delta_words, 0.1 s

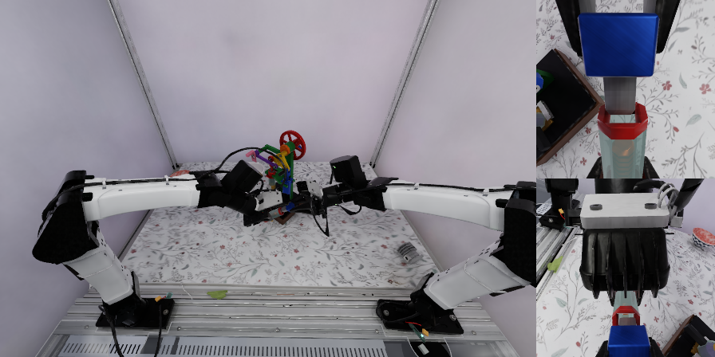R 68 447 405, -92 39 3, -9 -27 96, 24. L -6 492 410, 57 77 27, 9 27 -96, 24. Camera 666, -1 64 77, 100 2 0

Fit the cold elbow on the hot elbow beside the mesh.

R down 2 near 2 tipaway 0 close 24 L right 0 close 24
